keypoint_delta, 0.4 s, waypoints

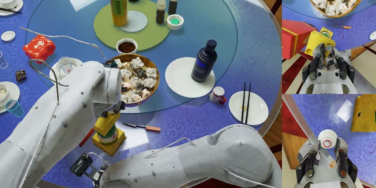R -141 849 161, -35 90 25, 57 0 82, 43. L -94 633 329, 1 96 26, 100 1 -5, 21. Camera 900, 0 85 52, 100 0 0

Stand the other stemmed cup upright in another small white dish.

R505482497493499491504500507 L500490499479500501521500499
